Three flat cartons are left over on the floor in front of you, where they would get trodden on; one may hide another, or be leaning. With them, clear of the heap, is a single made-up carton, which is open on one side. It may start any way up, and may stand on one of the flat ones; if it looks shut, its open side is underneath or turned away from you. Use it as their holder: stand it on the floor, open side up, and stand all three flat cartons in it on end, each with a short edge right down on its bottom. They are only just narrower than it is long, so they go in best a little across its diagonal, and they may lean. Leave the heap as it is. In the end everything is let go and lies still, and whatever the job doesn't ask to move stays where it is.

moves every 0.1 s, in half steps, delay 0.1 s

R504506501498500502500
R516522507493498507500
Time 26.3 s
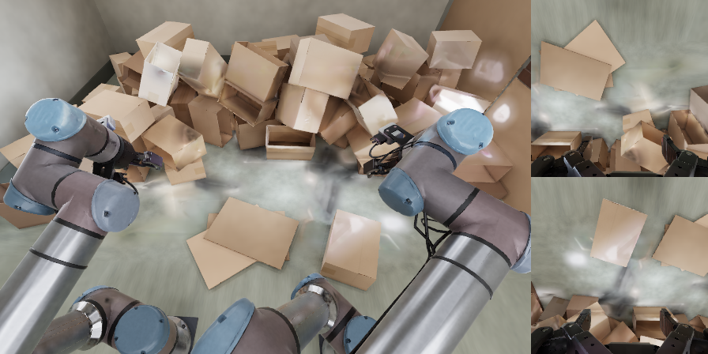C548 R579635370504588548400501506088 L409635378504588548400501506087

R533548515486496515500
R555578523480494524500
R574610528474492535500
R590642529467490546500
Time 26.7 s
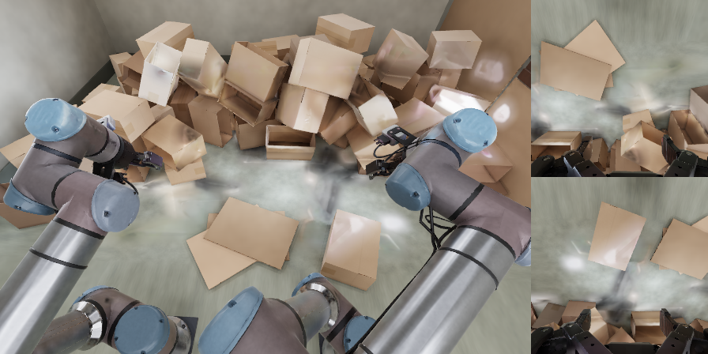C548 R582640371498590543400496504088 L409635378504588548400501506087

R602672525466488559500
R608696516463486569500
R609714506467486581500
R605726494471488590500
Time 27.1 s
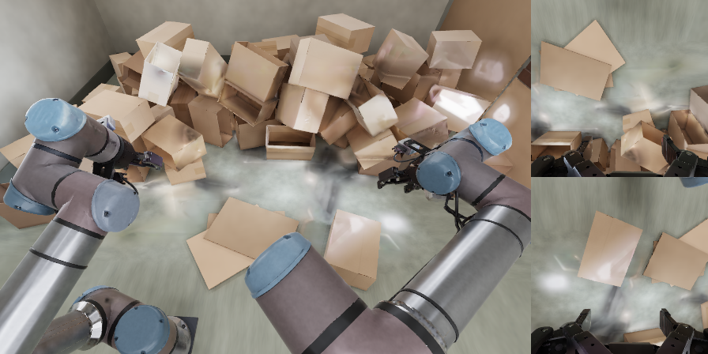C548 R596663375472592527405470502088 L409635378504588548400501506087

R594732482476492597500
R584734471483496602500
R570728461490500605500
R557720454498506606500
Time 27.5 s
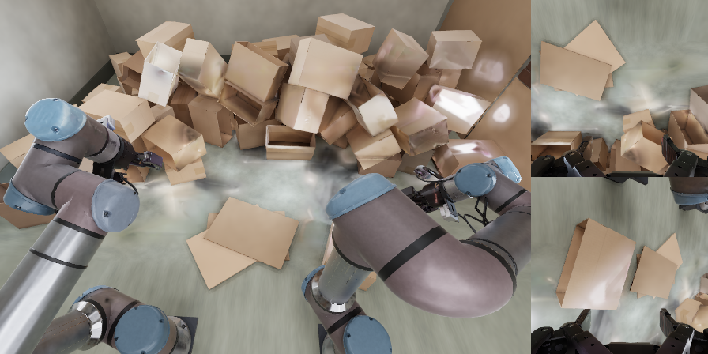C548 R606688373440578518421439503088 L409635378504588548400501506087

R542706450504512605500
R530690448510516602500
R519670448512520595500
R512650451513522587500
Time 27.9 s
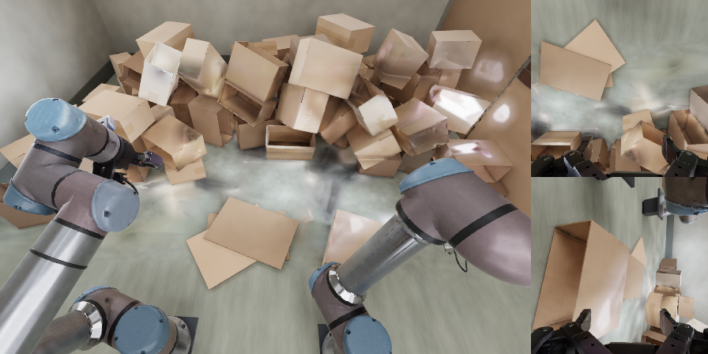C548 R612713368413546520454411505088 L409635378504588548400501506087

R505630457513524577500
R502608463513524565500
R499584472511520553500
R499560480508516537500
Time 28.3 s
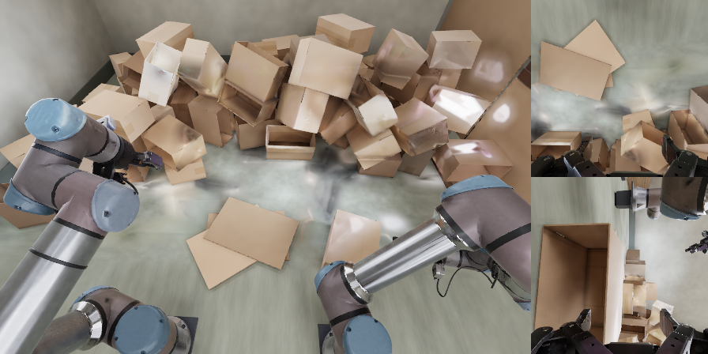C548 R613731362406511531489401502088 L409635378504588548400501506087

R500538488506510525500
R501522492504506513500
R501512496501504508500
R502506498
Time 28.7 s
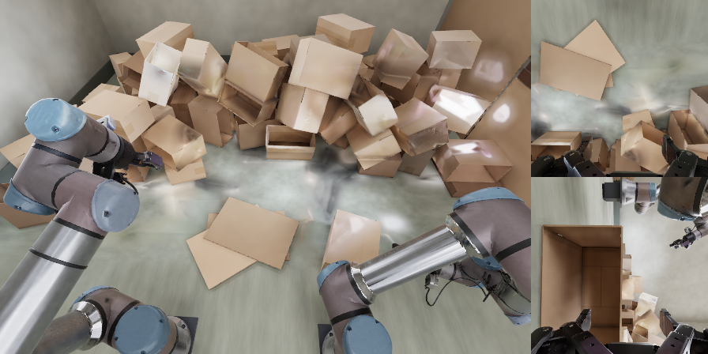C548 R612736360406501535499400500088 L409635378504588548400501506087

hold
hold
hold
hold
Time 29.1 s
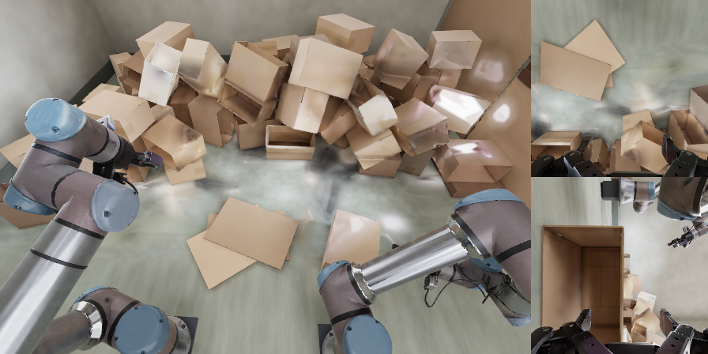C548 R613736360407500536500400500088 L409635378504588548400501506087

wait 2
R489500504500500500465
R479500508500500500465
R469500511500500500465
R466500512
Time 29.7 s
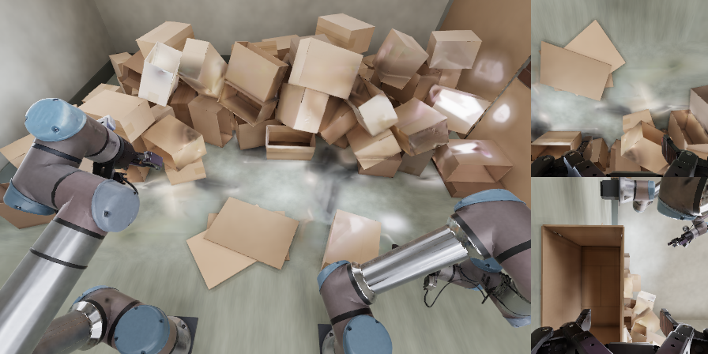C548 R612736360407500536501400500085 L409635378504588548400501506087

R466500514500500498472
R468500512500498498487
R469500511
R473500511
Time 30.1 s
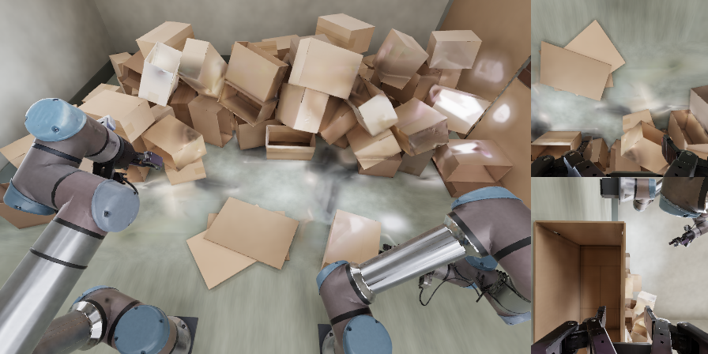C548 R608736362407500536500400500053 L409635378504588548400501506087

R475500510
R477500508
R479500508
R481498507
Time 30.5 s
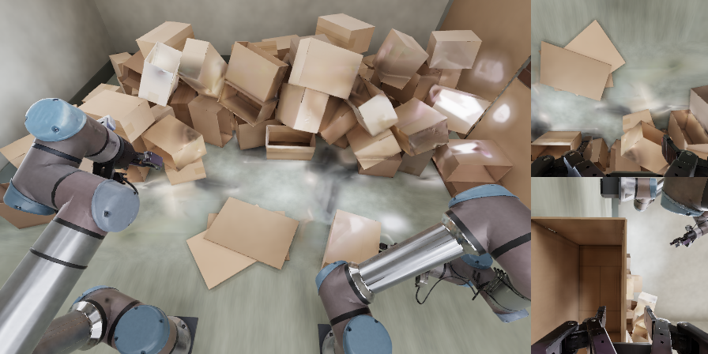C548 R605737363407500536500400501053 L409635378504588548400501506087

R483498507500500500476
R485498505500500500476
R487498504500500500476
R487498504
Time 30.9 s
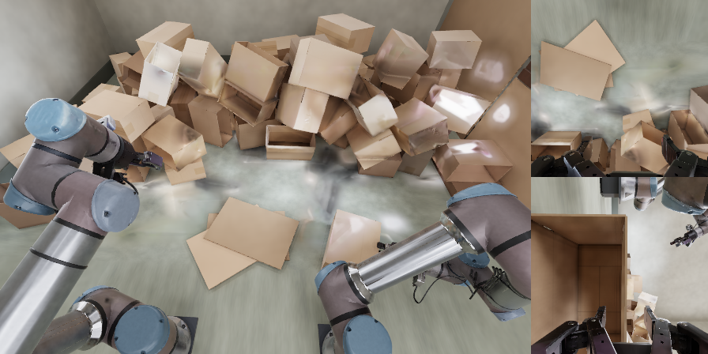C548 R603737364407500536500400501046 L409635378504588548400501506087

R489498504500500500483
R489498504
R490498504
R490500504
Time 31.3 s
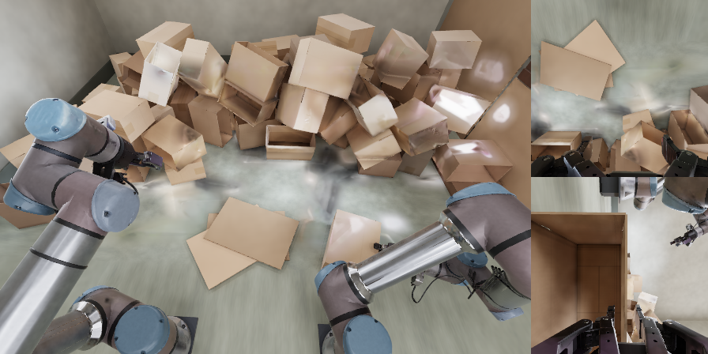C548 R602736364407500536501400501029 L409635378504588548400501506087

R490500504
R490500504
R490498504
R490498504
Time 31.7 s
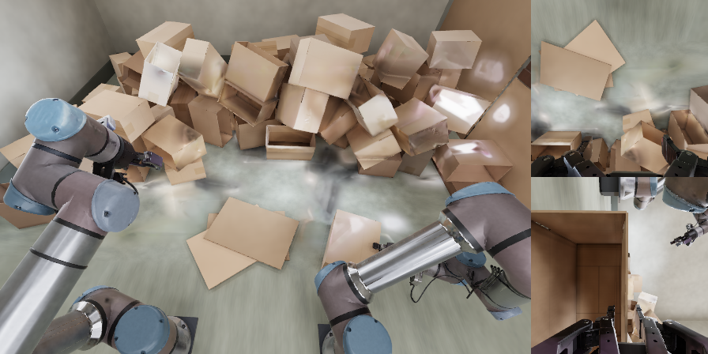C548 R601737365407500536501400501029 L409635378504588548400501506087

R490498504
R490498504
R490498504
R492498503500500498471
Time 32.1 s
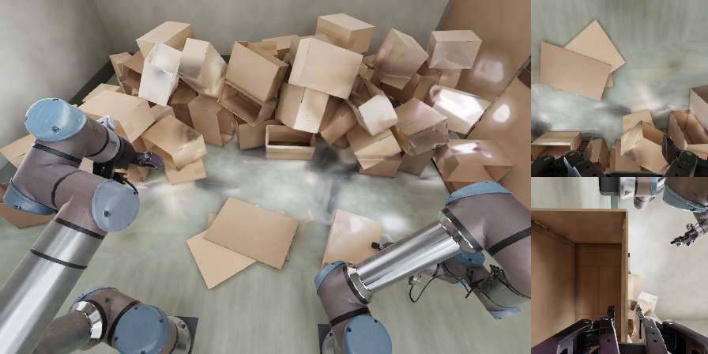C548 R600737365407500536501400501029 L409635378504588548400501506087

R494498501500500498471
R496498501500500500471
hold
R498498500500500500479
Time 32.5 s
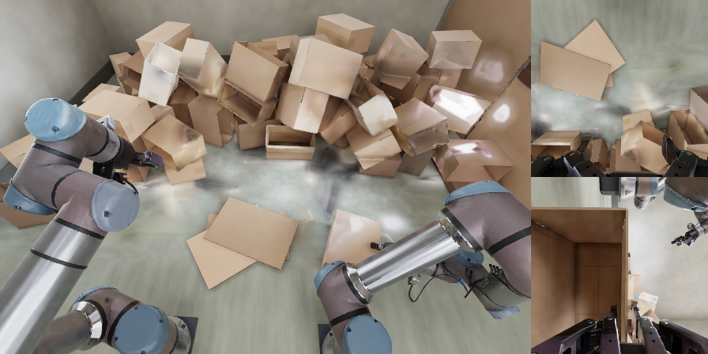C548 R600737365407500536500400501007 L409635378504588548400501506087

R498498500500500500493
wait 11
R500476500
R500450500
R500404500497496484497
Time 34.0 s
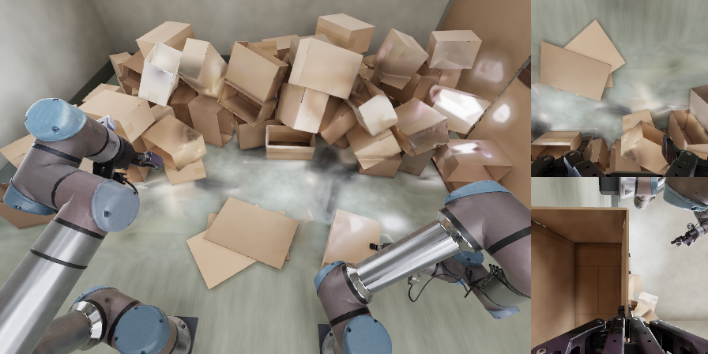C548 R599735365407500536500400501004 L409635378504588548400501506087

R500368500495494468497
R500340498490492453497
R498324498488490443497
R497362496490492453497
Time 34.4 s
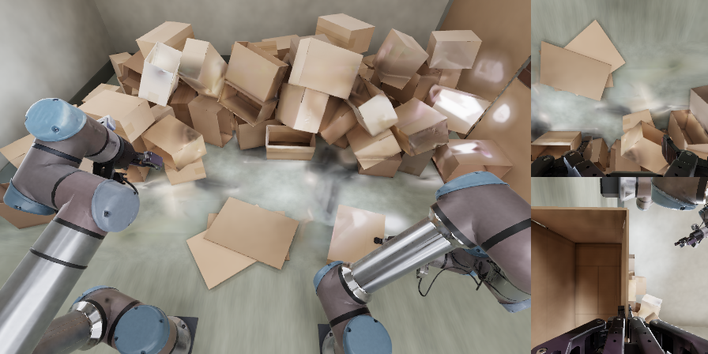C548 R600719365407514534487401503004 L409635378504588548400501506087

R495360497489492451497
R495356497489492449497
R497340496488490443497
R500326498487490439497
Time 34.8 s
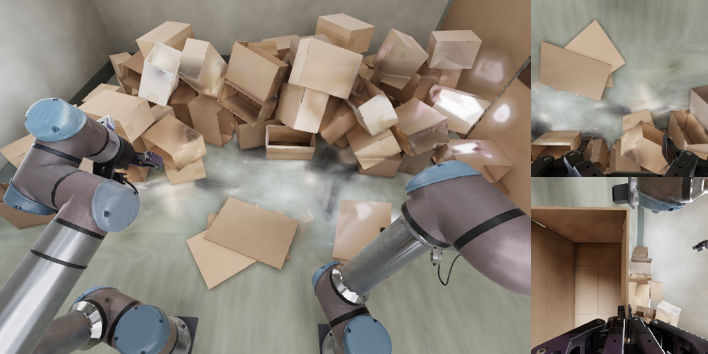C548 R600702365411535529466406507004 L409635378504588548400501506087

R500362498489492451497
R500358498489492451497
R500352498489492449497
R500382498491494459497
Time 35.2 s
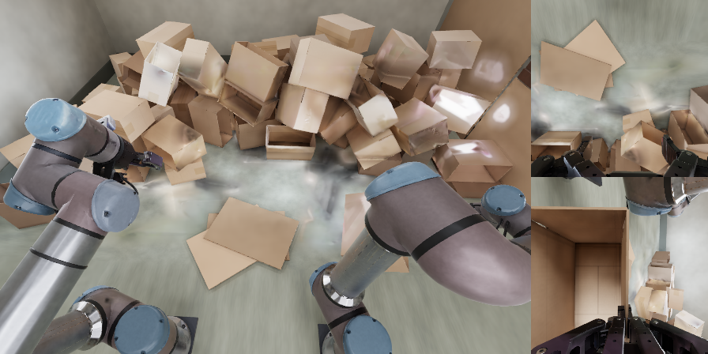C548 R600684365420555524446416509004 L409635378504588548400501506087

R498414498495496470497
R498450498497498482497
R498474498498498490497
R500488498
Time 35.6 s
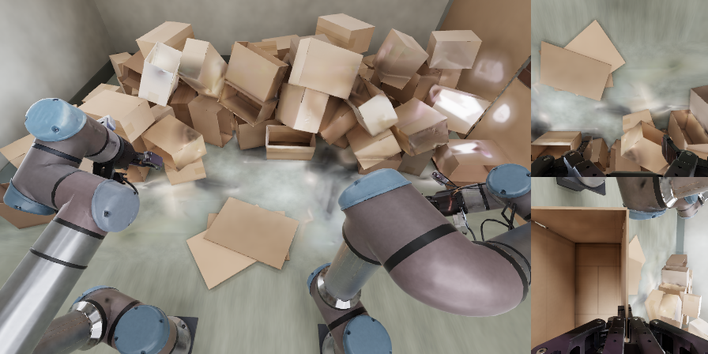C548 R600674365426564521436424510004 L409635378504588548400501506087

R500494500
hold
hold
hold
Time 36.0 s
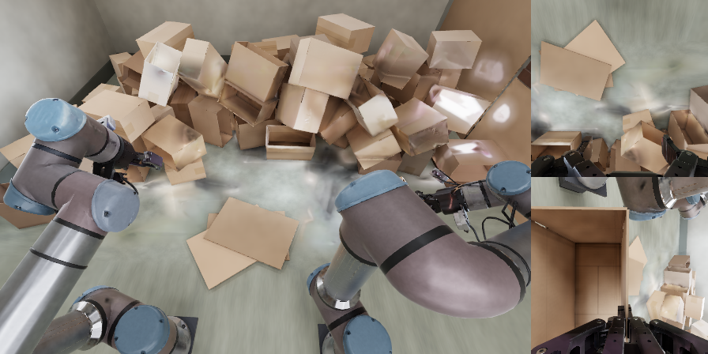C548 R600673365428566521435425510004 L409635378504588548400501506087

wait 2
R498508500
R493520505495498497497
R484540511490492492497
R473566519483488485497
R462590527477482475497
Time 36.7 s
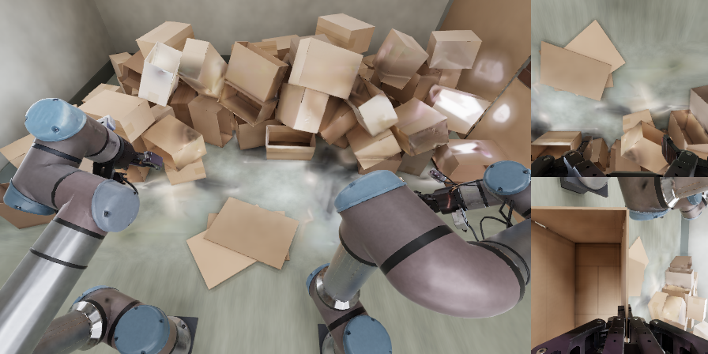C548 R599675366429568518433427510004 L409635378504588548400501506087

R454610536472478466497
R445626546470476458497
R438636553471476450497
R429640561474478444497
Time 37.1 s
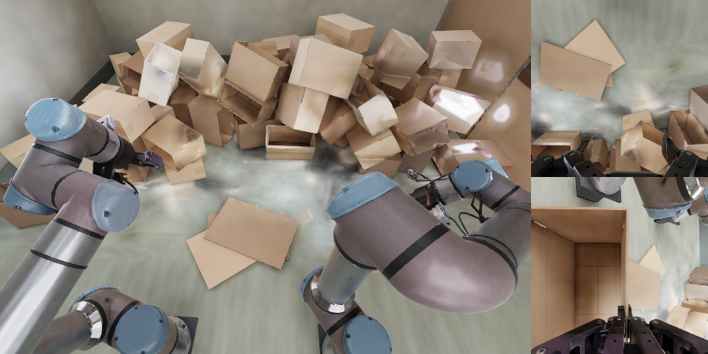C548 R594687369436577505424436511004 L409635378504588548400501506087

R423640568479480439497
R417634573485484436497
R411624574493488434497
R405612575499490435497
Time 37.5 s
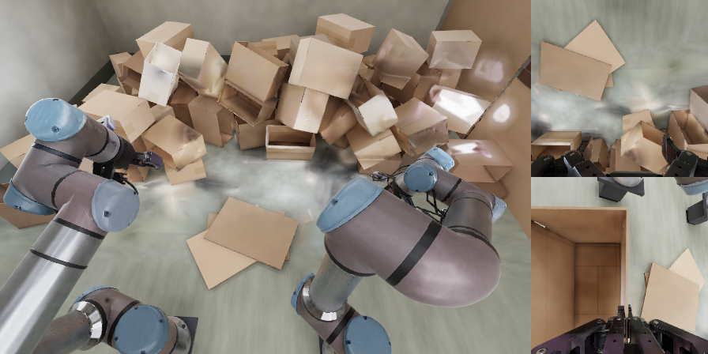C548 R585703377457590492410458509004 L409635378504588548400501506087

R403598572506494438497
R402582566512496443497
R407566559516498451497
R415552549517500458497
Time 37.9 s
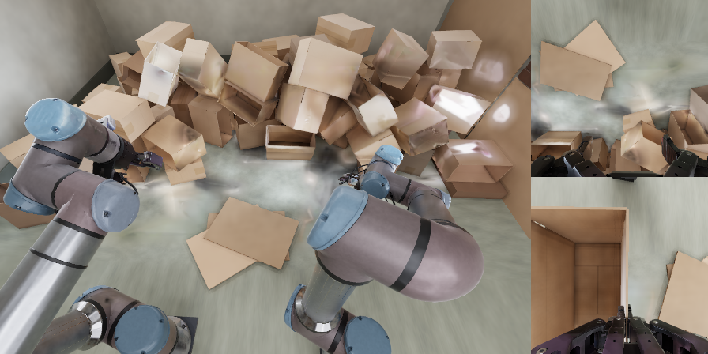C548 R574716386483598492402483506004 L409635378504588548400501506087

R428538539517500467497
R446526526512502478497
R464516516510500486497
R479510508505500493497
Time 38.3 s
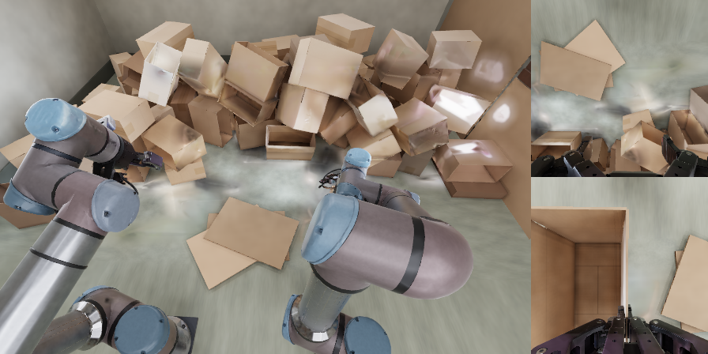C548 R565721391497600498400497505004 L409635378504588548400501506087

R489506504
R494504501
hold
hold
